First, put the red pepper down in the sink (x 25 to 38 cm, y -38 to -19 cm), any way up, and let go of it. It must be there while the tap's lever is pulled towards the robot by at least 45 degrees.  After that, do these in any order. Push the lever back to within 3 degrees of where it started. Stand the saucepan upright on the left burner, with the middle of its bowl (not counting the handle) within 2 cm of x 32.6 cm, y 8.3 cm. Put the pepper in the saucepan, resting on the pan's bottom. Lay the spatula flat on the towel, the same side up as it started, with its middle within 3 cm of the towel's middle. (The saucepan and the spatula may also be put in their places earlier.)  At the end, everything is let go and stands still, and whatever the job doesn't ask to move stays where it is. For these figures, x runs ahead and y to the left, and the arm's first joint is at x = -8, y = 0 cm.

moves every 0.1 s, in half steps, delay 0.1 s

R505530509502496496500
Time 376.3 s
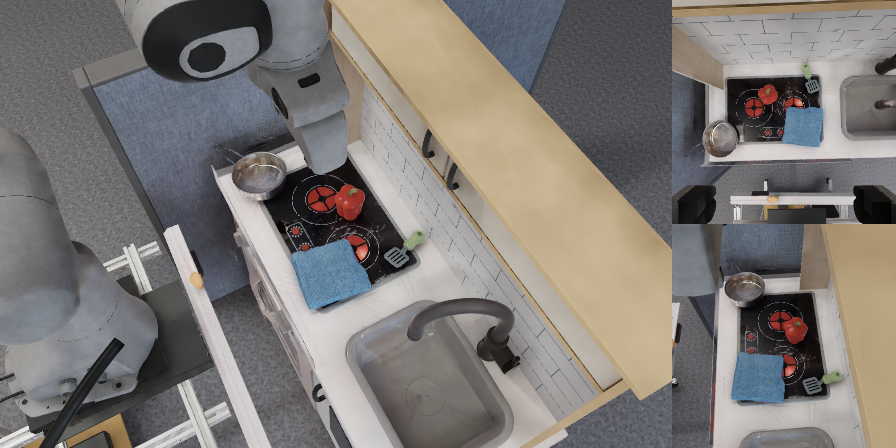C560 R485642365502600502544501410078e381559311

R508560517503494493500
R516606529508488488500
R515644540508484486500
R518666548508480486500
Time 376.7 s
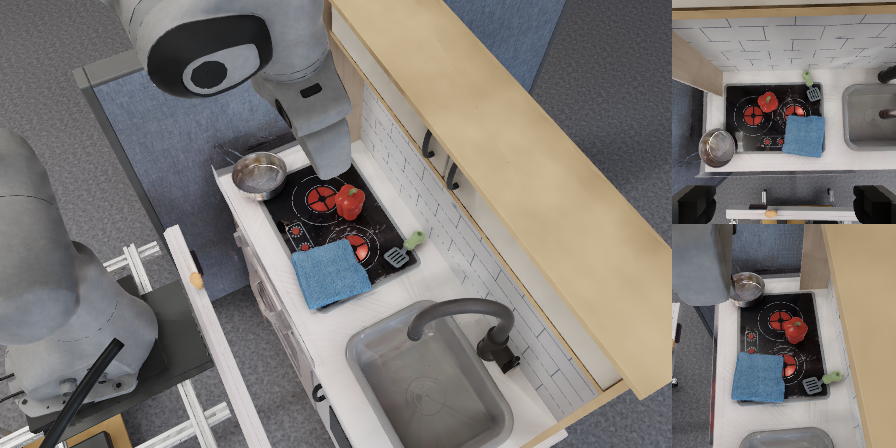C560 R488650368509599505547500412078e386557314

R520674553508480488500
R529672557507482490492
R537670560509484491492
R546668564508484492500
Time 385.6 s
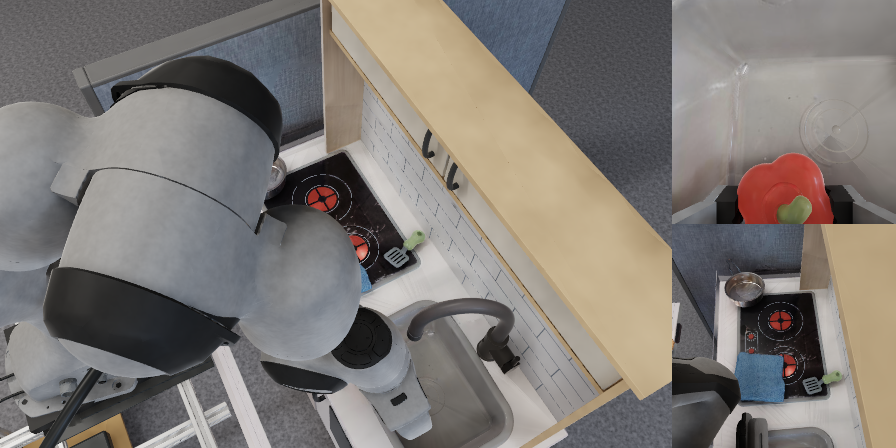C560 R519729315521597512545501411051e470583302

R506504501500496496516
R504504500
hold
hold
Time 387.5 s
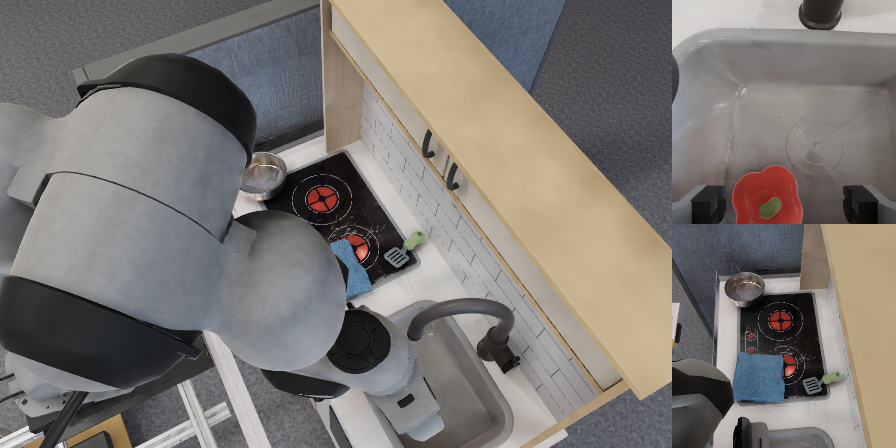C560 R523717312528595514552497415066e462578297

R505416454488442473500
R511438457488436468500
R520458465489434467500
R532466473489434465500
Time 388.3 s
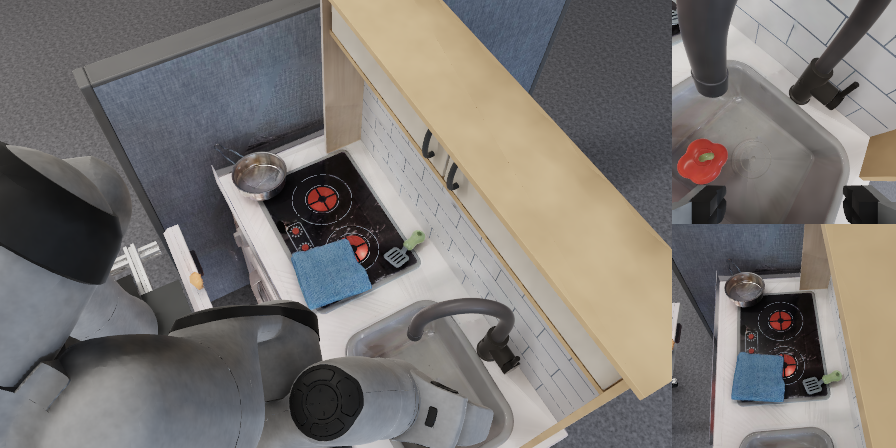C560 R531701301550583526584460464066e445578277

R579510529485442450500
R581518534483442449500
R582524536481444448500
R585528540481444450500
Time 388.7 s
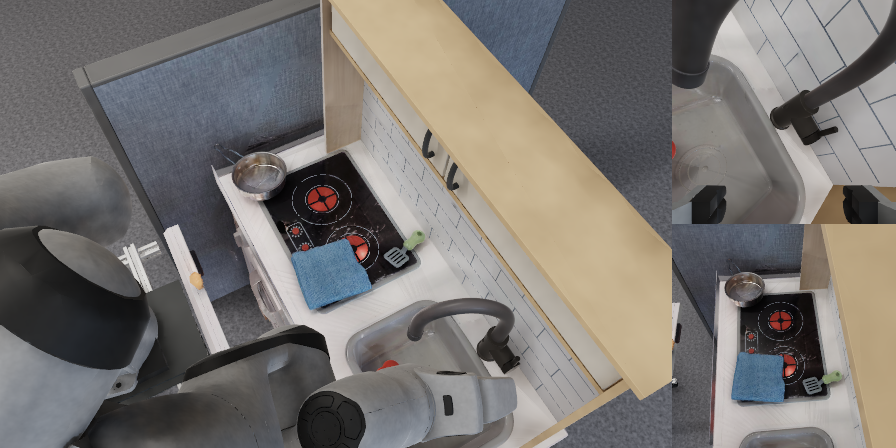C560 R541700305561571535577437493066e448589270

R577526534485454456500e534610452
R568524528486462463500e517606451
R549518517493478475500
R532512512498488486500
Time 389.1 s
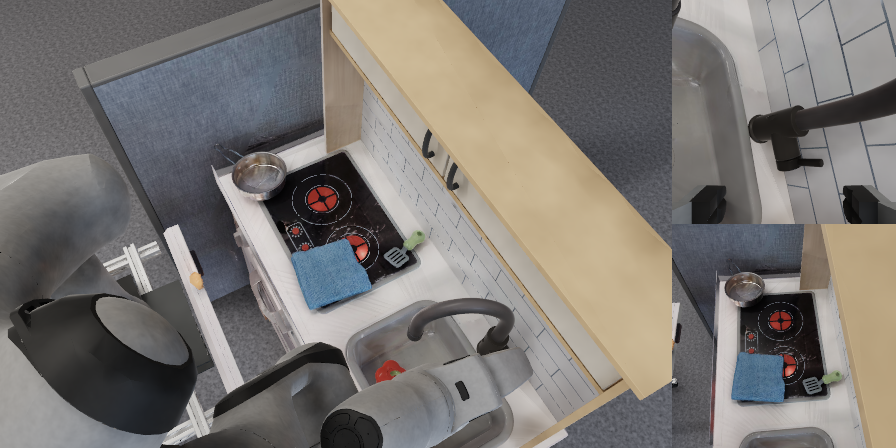C560 R549702309565562543563424514066e452599265

R517508505499494493500
R512504503
R509500504
R509498504
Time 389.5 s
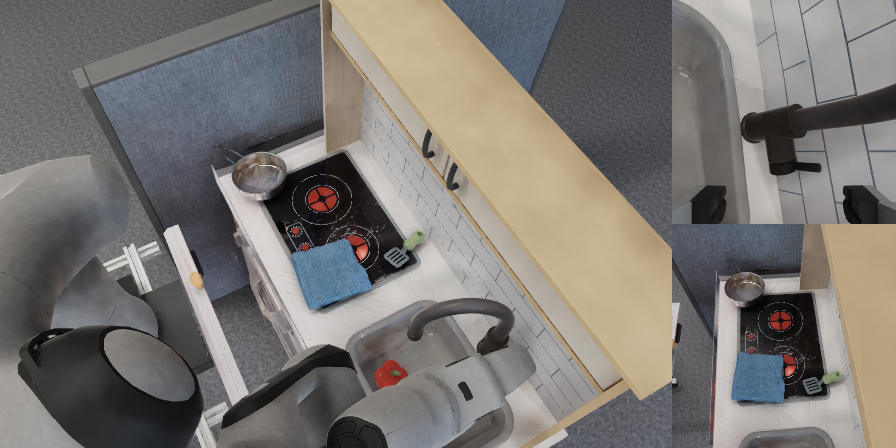C560 R551703309567560544561422515066e452604263

R507502505
R503504503
R499506502
R498504499
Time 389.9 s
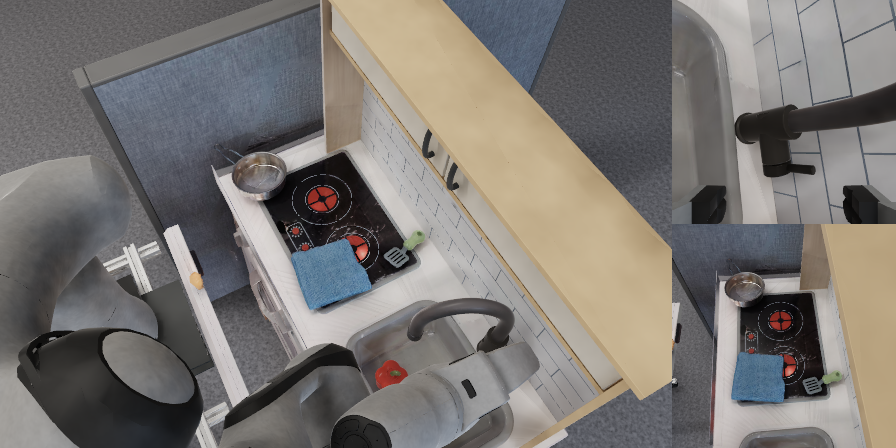C560 R552703310566560545560422516066e452604263

hold
hold
hold
hold
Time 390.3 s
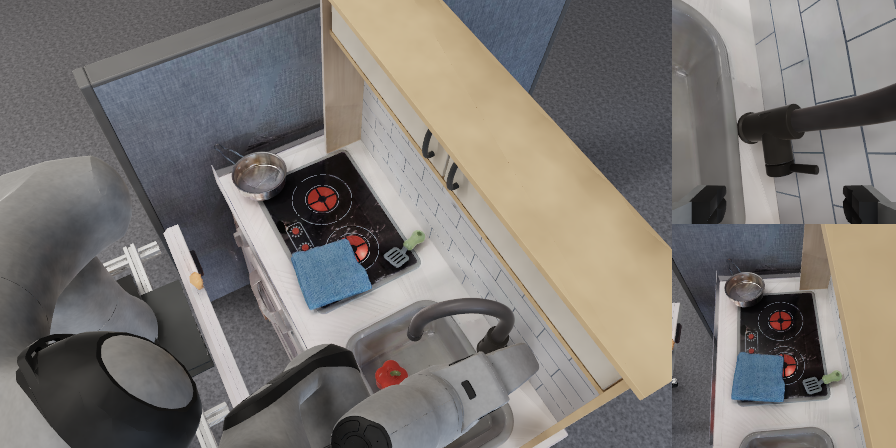C560 R552703309566560545561422516066e452605262

hold
R509510509
R520518515
R530528522
R539534526
R536534523e536532512
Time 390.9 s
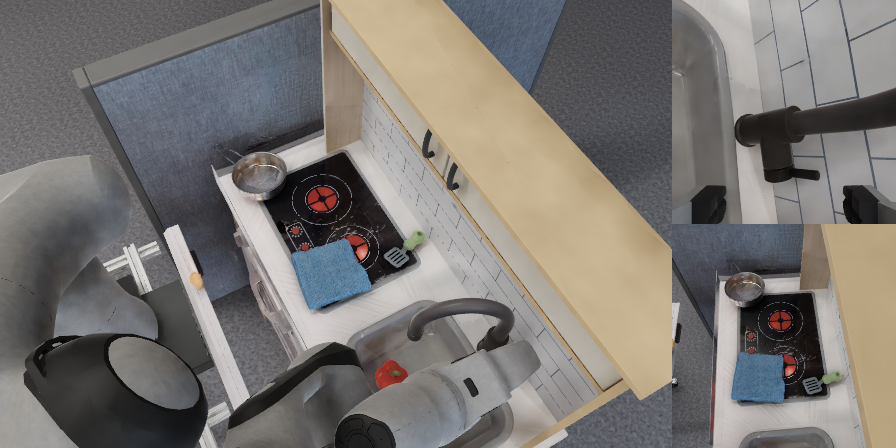C560 R554705311566560545560422516066e454607263

R532530516e529528509
R526526511
R523520508
R519514506
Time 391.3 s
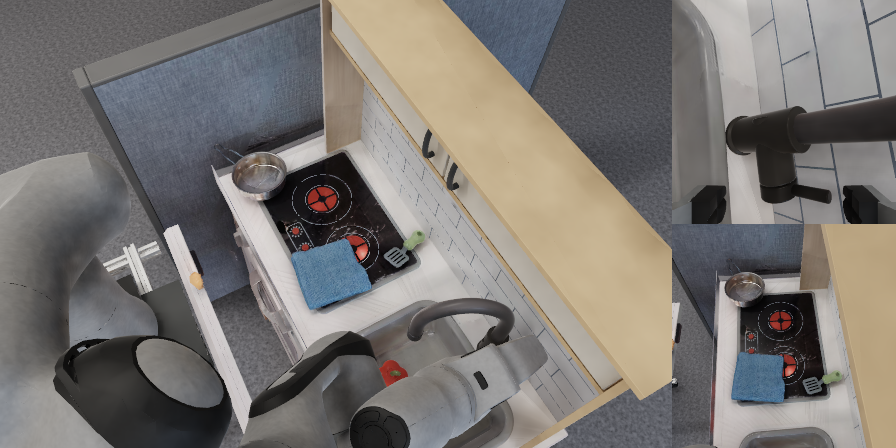C560 R557709314566560546560422516066e457610263

R515510505
R509512504
R504514502
R498516499
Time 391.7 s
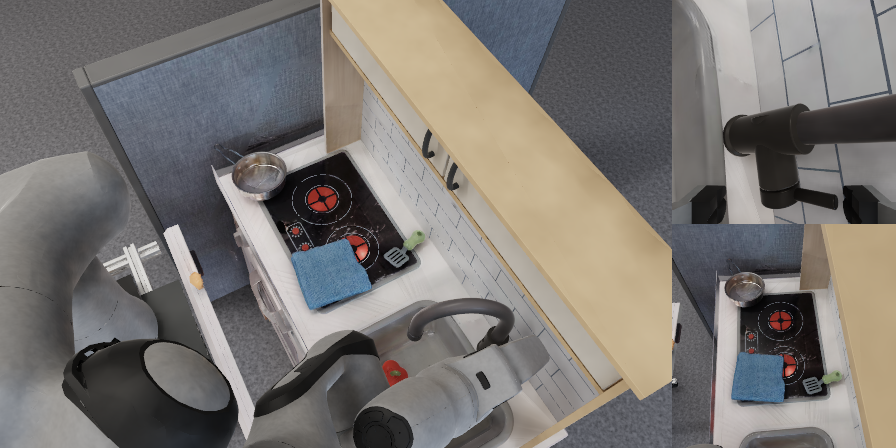C560 R558710314566560546560422516066e457612263

R493516495498502505500e503496503
R491514491495504507495
R485512489493504510495
R482510487492504514493e496468509
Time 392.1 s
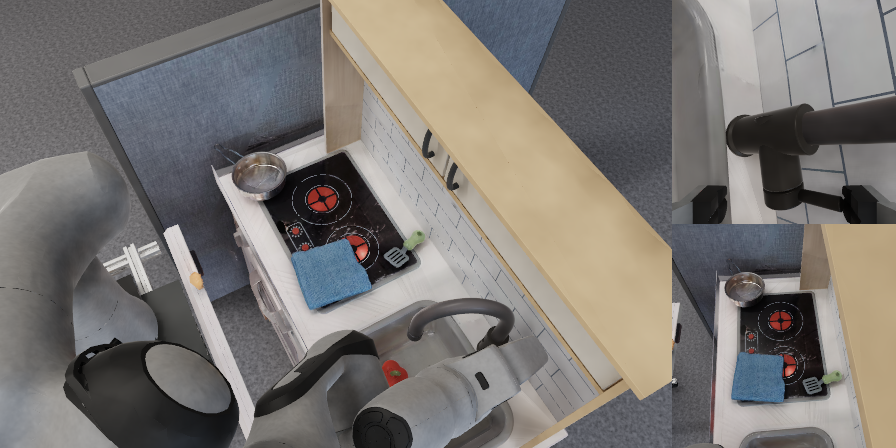C560 R558709314566559546560421516057e457612263

R472514483490502517493e493460510
R471510483489502519493
R466508483488500523493
R471504487490502517493
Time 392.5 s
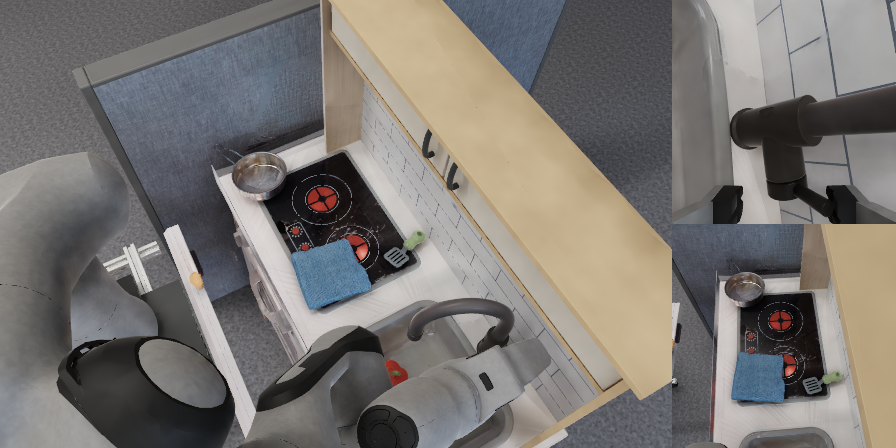C560 R557711312563565543564425519050e457610264

R476498489492504514493
R479496493495504511493
R483496495496504509493e500464515
R486494496497504507493
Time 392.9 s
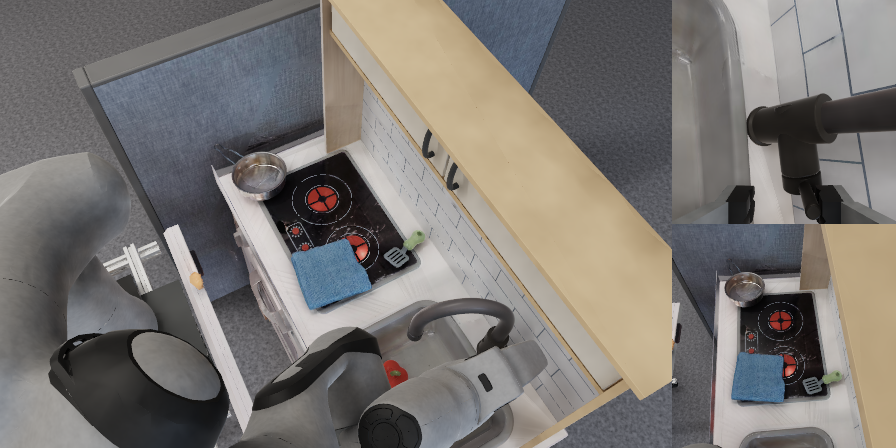C560 R556712311561567542565427521021e456608264

R486494498497504507496
R487492499496502505493
R492492499497500503505
R496496498
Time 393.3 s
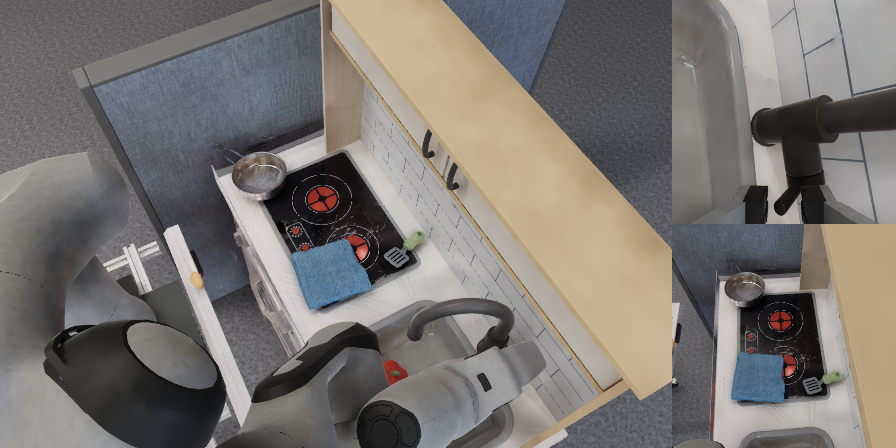C560 R554711311560569541568429520024e456606265

hold
hold
R501502498
R503502499
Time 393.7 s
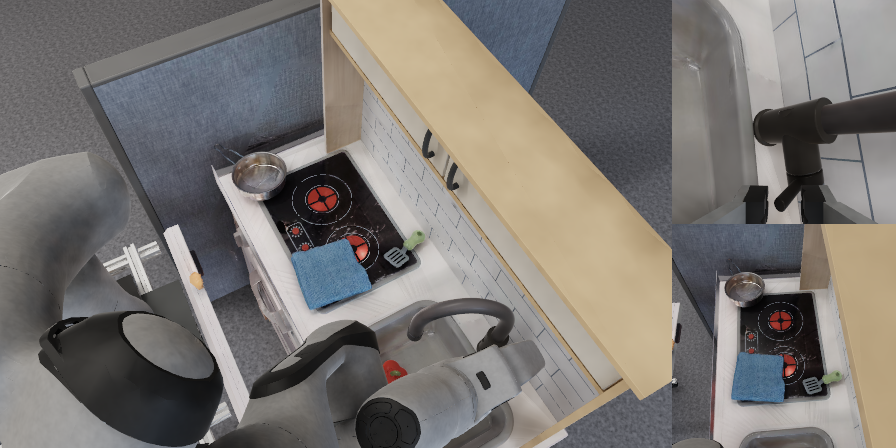C560 R554711311559570540568430521018e456604265

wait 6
R510494502
R516486503
R522478505503502497500
R526470505504502495500
R526468505509504491500
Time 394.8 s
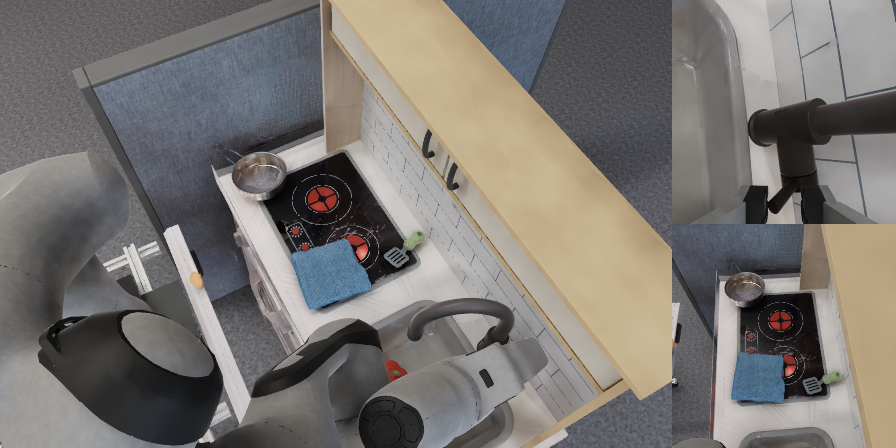C560 R555709312560569541568429521018e456604266

R528464506512504488500
R530466507515506485500
R532470507519506482500
R534478508522506481500
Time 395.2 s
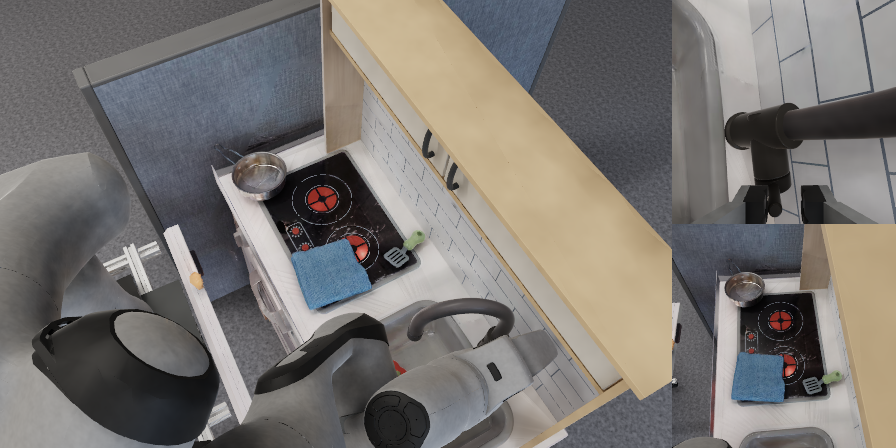C560 R558705313562566542565426519018e456605265

R534482508522506481500
R526488505519504482500
R522492501515504485500
R514492498510502487500
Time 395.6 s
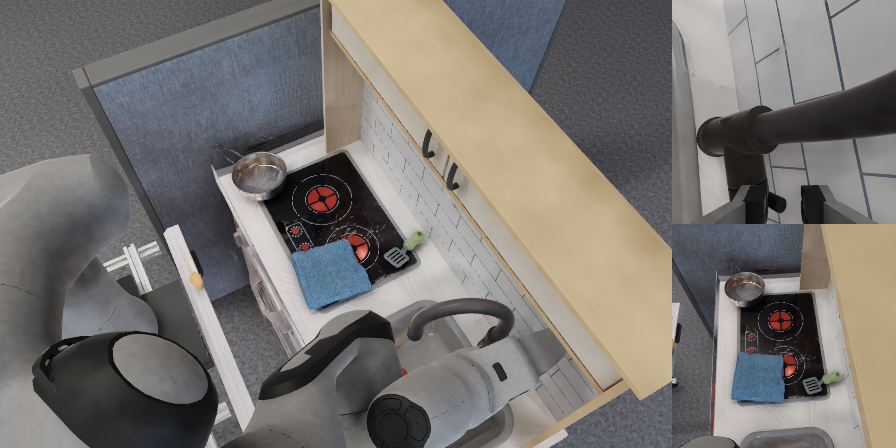C560 R561704315565561545562423513018e455609263

R512492497509502489500
R510490498507500490500
R508490497507500490500
R506492496506502492500
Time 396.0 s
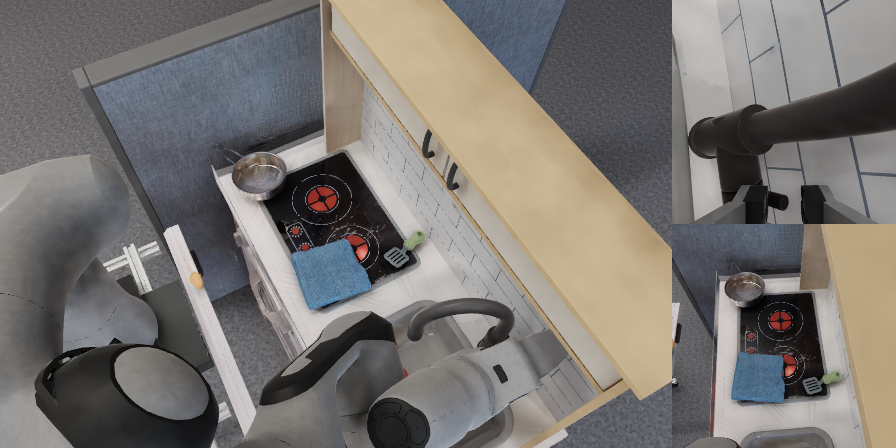C560 R562704315567559546561421512018e455612262

R503496497504502495500
hold
hold
hold
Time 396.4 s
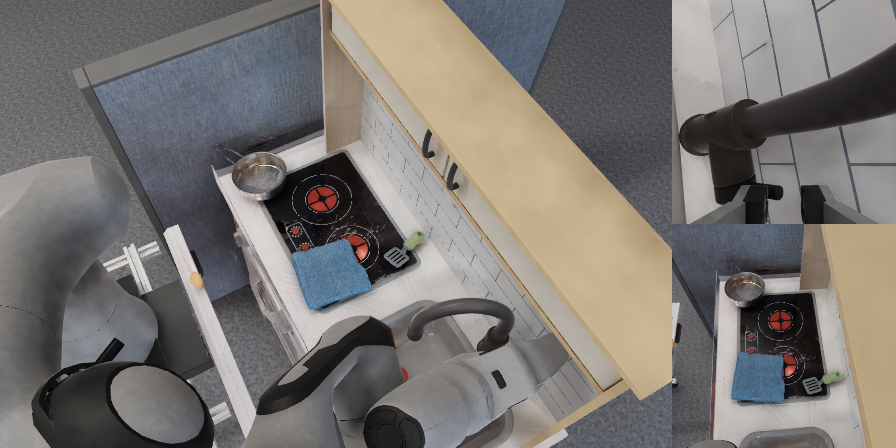C560 R562703314569556546559420510018e454613260

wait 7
R483486490499502506500
R463472479499504513500
R433464459501512527515
R400460440502520540515
R376466430507534553509
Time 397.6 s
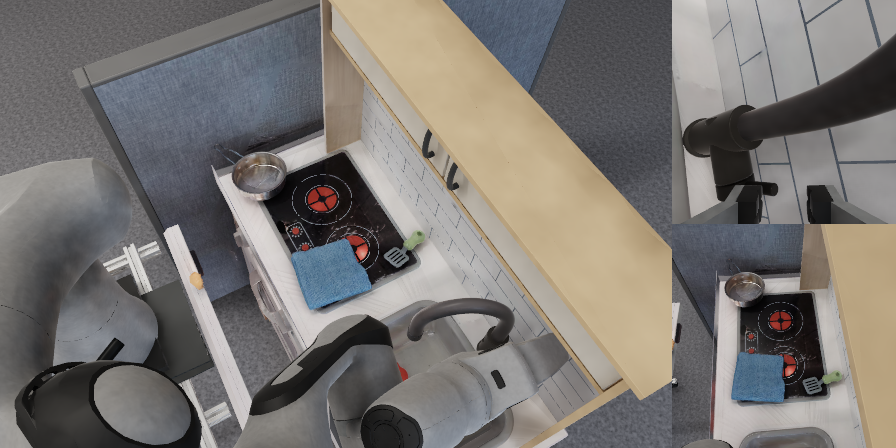C560 R559700312567559546563423506034e449608260

R361474429510544561500
R363488448514554563500
R373496466514558563500
R385504482514562561500
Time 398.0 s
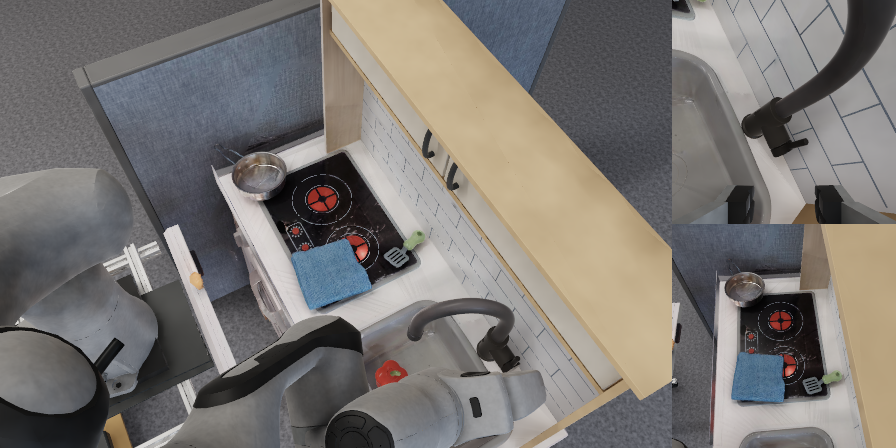C560 R544697304560571538580441484034e440593263

R395508486514566561500
R399510490513568558500
R400512493512568558500
R397512511510570557500
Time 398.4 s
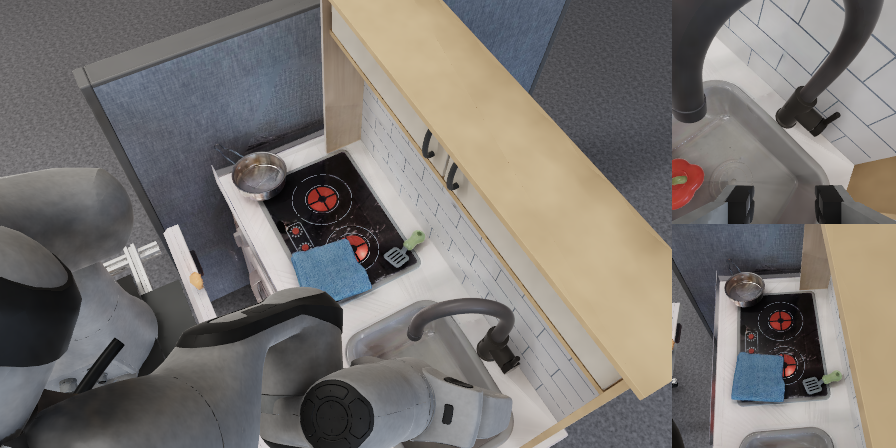C560 R532698304549582530583467454034e440579273

R389512528508570556500
R386512561502564549500
R383512586496558544500
R385510602491552540500
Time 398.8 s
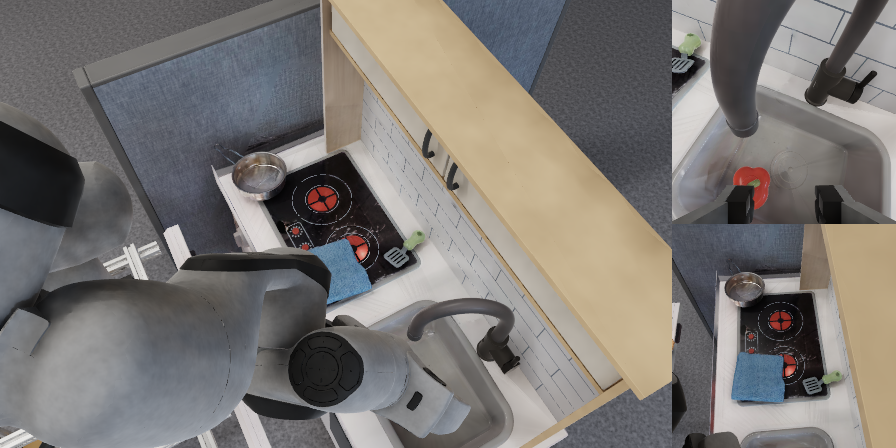C560 R519702314535590524571491430034e443569289

R390502609489550535500
R400496611489544526500
R409494611491538520500
R441492614498520505500
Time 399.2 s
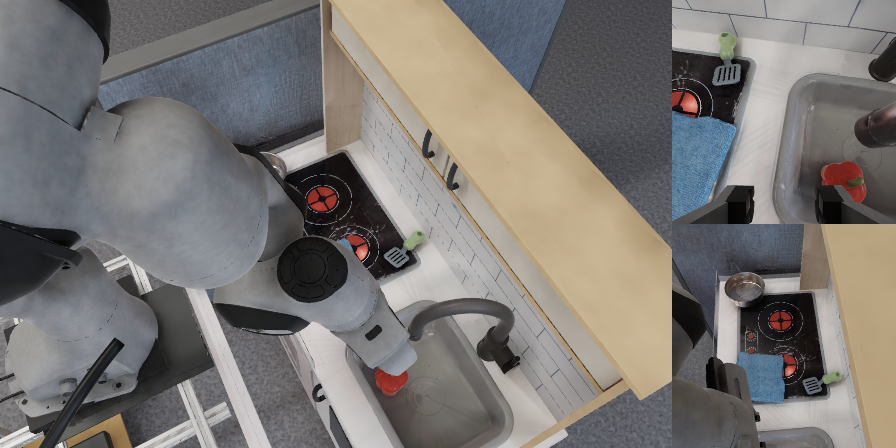C560 R506703335523596517558501418034e447563309

R467492619503504493500
R514498611508494486500
R547508606509488484500
R586522588509494491500
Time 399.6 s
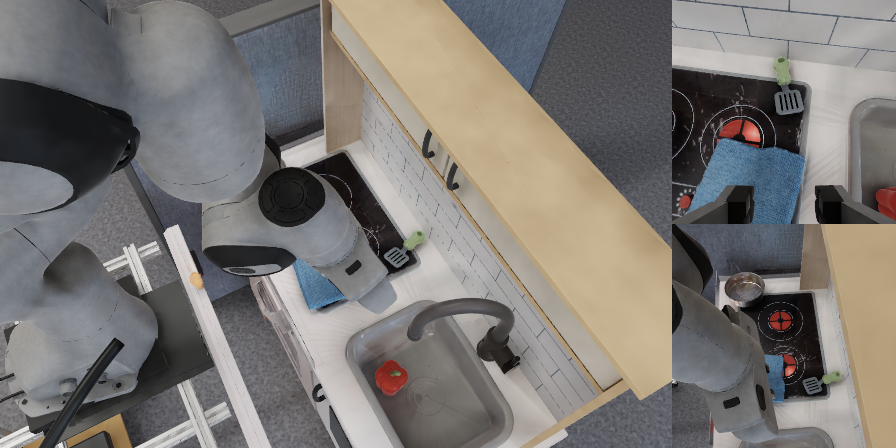C560 R505701355528594521562499421034e451562321

R615534571507500494500
R612540548
R596544530
R561540510
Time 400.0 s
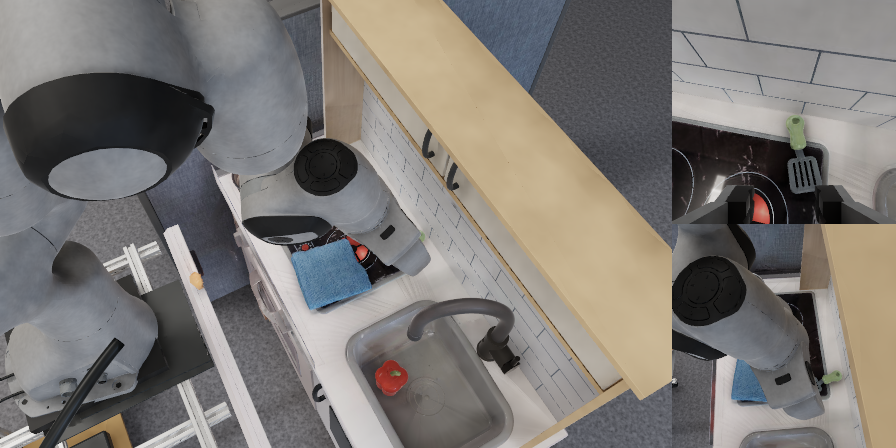C560 R520702367531592524562499422034e458567325

R533532495
R515524487
R505518483
R501516483
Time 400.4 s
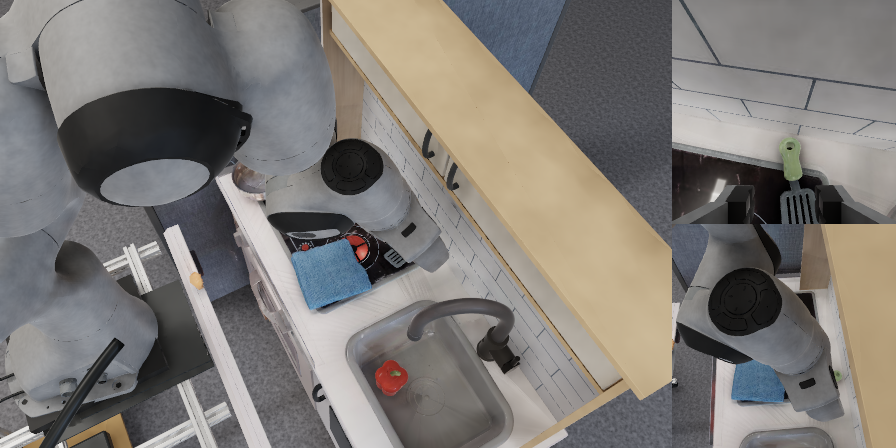C560 R524704368531592525562500422034e462570326

R501514483
R501512487
R501508492
R501504498
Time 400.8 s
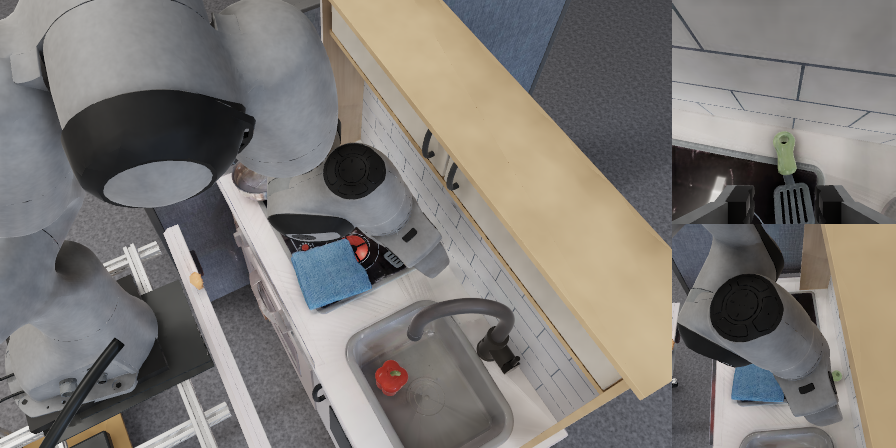C560 R524706366530593523562500421034e463570327

hold
hold
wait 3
R505518502
R512536508
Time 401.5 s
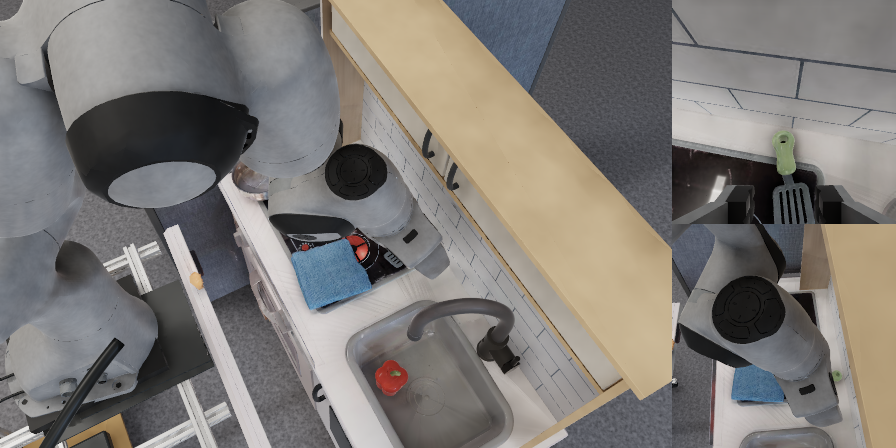C560 R524706366530593523562500421034e464572327

R518556514
R522570519
R522566519
R521558516
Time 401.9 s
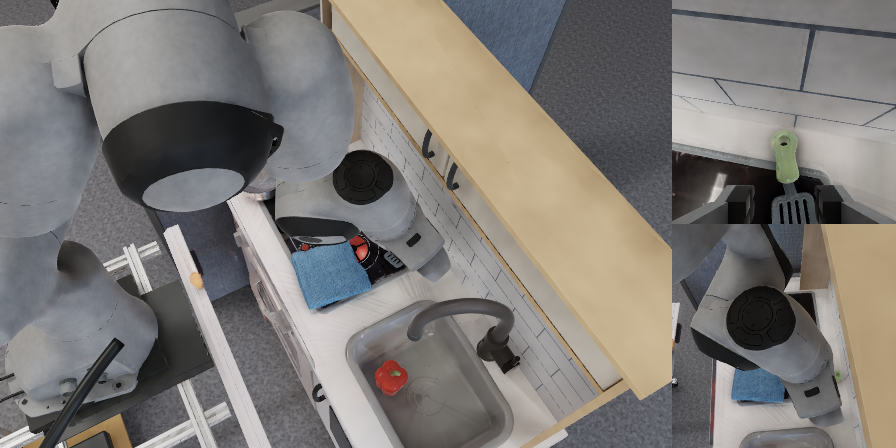C560 R526714368528593523562501422034e469576329

R521546512
R520534509
R517520505
R512510503
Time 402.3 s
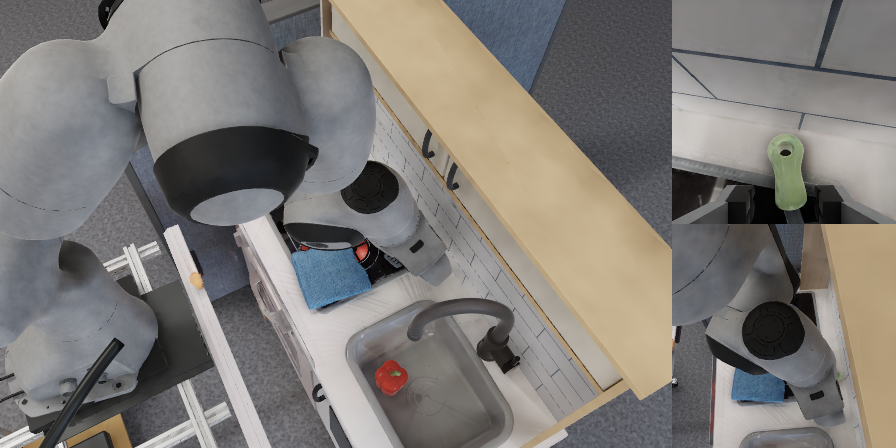C560 R527720370527593523562501422034e474582330

R510502502
R505498502
R505496502500500496495
R504496502500500496495
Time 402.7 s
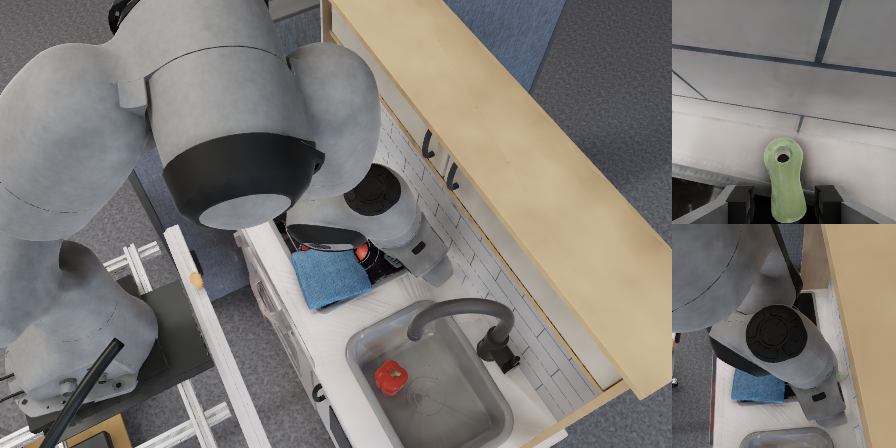C560 R528721370528593523562501422030e475583330

R504498502500500496493
R502500501499500497493
R500502500500500500493
R500502500500500500493
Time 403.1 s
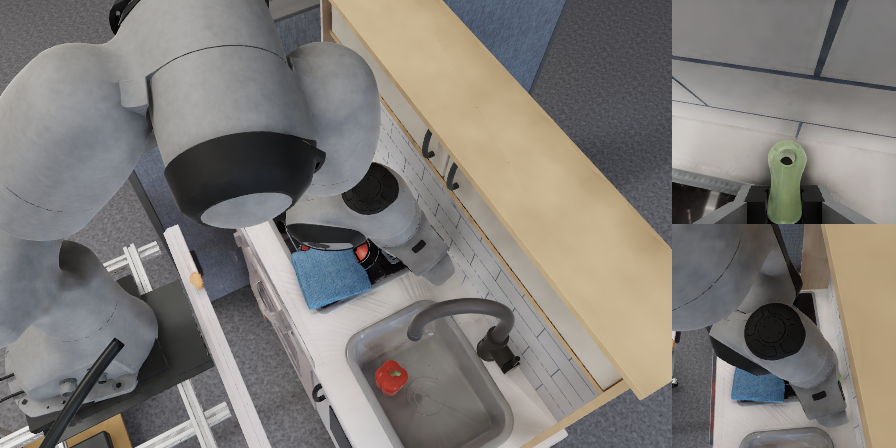C560 R529720370529593523562500422017e475583330

R495484496500500500495
R491470491500500500493
R486456487500500500506
R482444486
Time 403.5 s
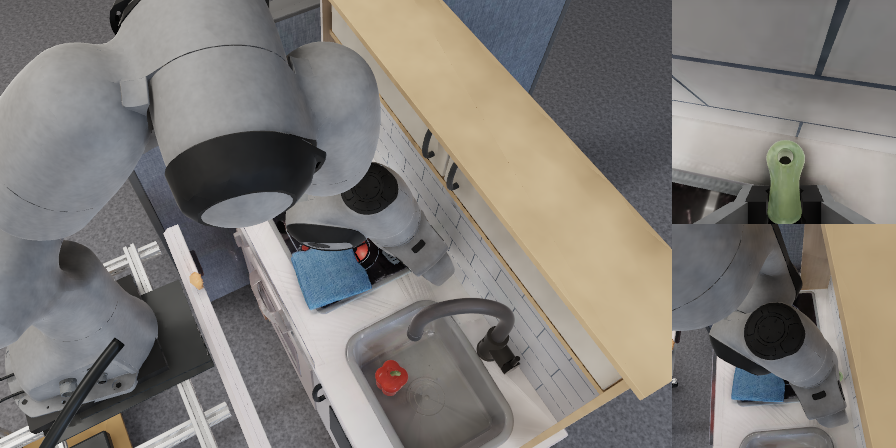C560 R529720370530593523562500422016e474582330

R480450487
R479460488
R479472488
R480480491
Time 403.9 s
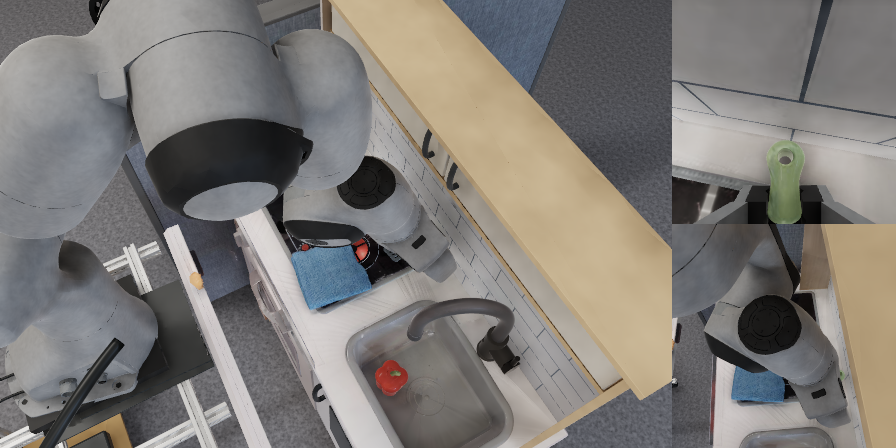C560 R529716369532592523562498422016e472579330

R482482492502502505500
R485484494
R489486495
R494492499
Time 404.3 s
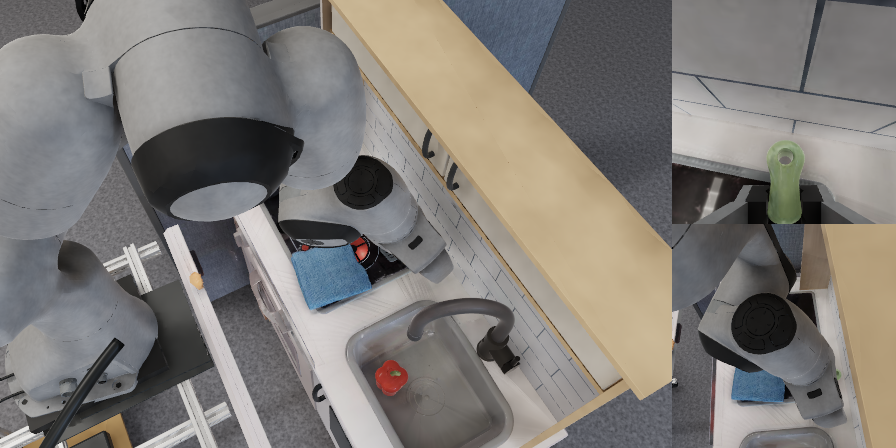C560 R527714368530593523562499422016e470578328

R497496501
hold
R501504503
R503504503
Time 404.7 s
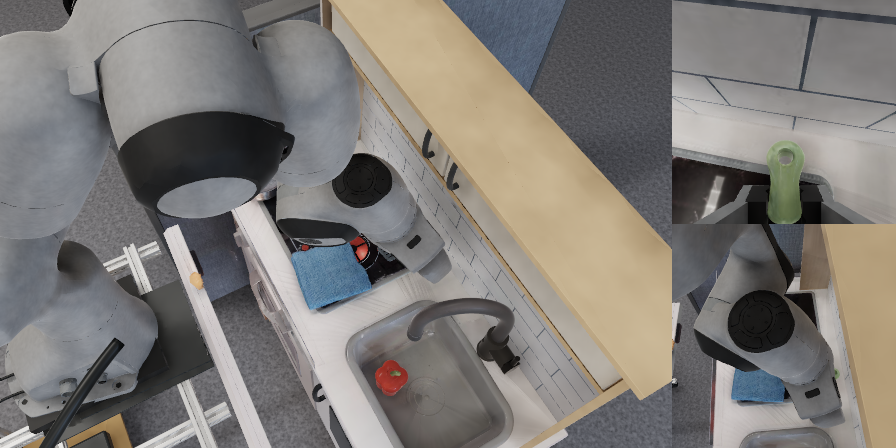C560 R526713368530593523562500421016e469576328

R503504503
R503504503
R503504503
R503504503
R503504503
R503504503
R475502493
R446498485
R404494470499498502500
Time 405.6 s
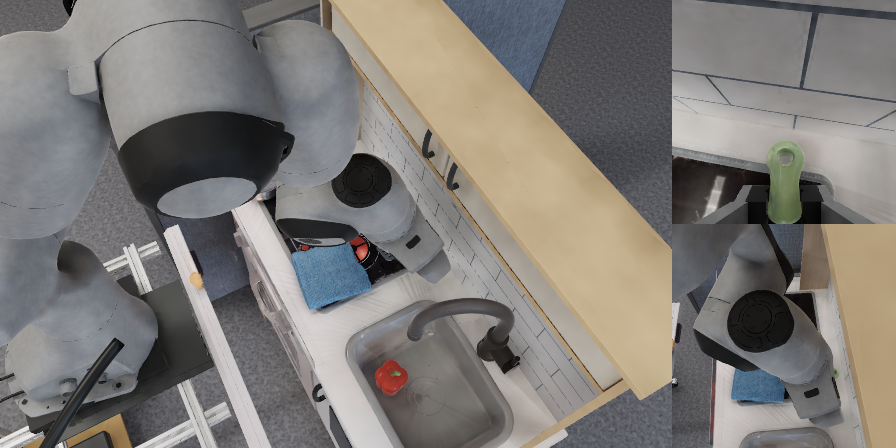C560 R525713368529593523561500421016e469576328

R372488454497500501500
R358484446494500504500
R353480441490500507500
R391488456491498505500
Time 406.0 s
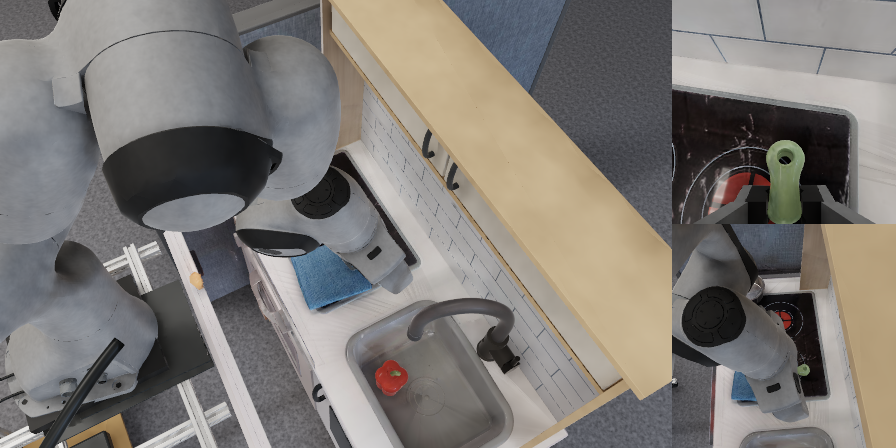C560 R506715362525594522561502421016e467574325

R429496468493498501500
R465502480
R485508489
R495512491
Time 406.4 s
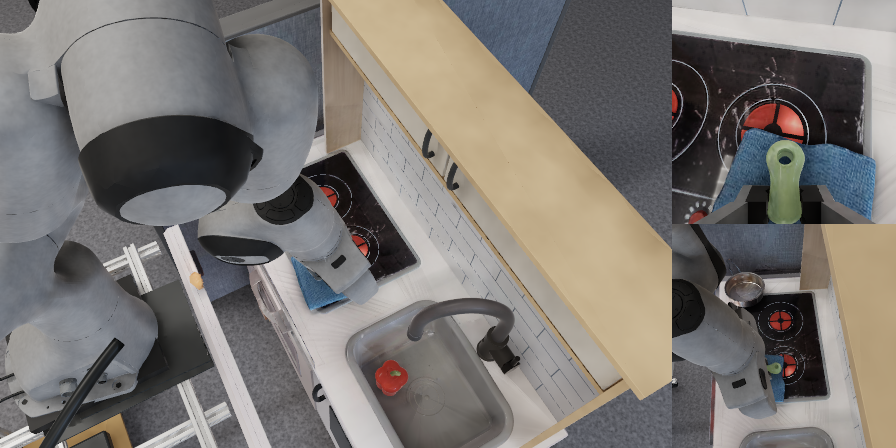C560 R497715359522595520562502421016e465573324

R499518493
R498518495
R499514497
R503510499
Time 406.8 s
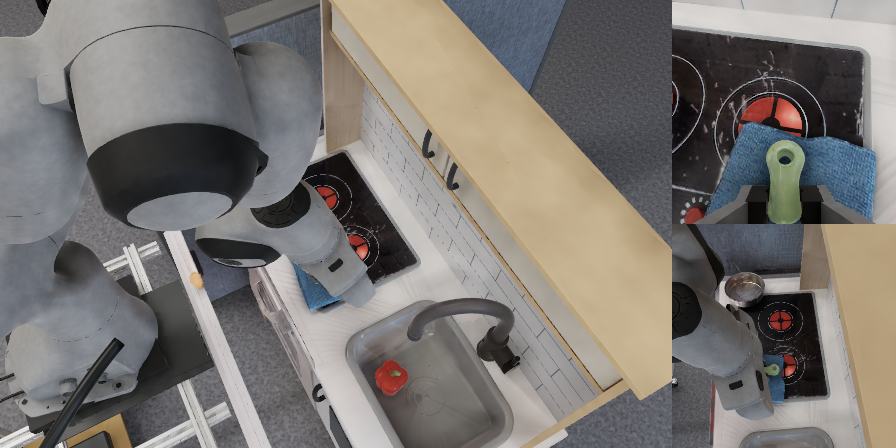C560 R496717359522595519561502421016e466574324

R504506500
R505506498498498495524
R507506499498498495524
R504506500499498497517
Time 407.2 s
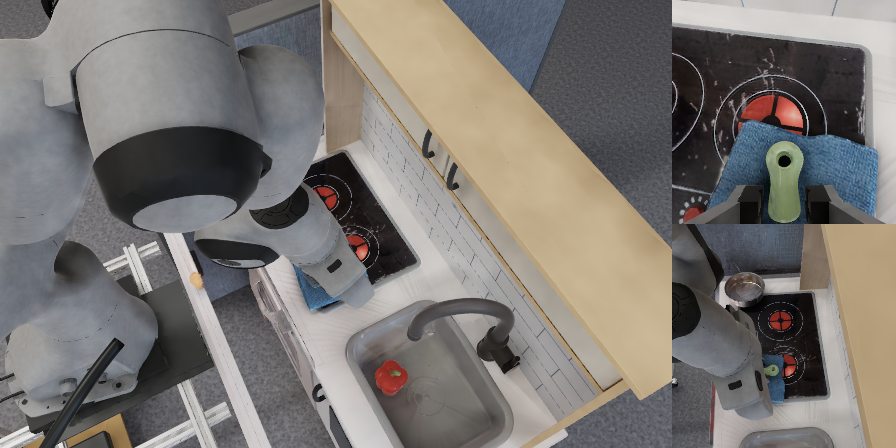C560 R497717359524595519561501421041e467574324

R503506499
R503504499
hold
hold
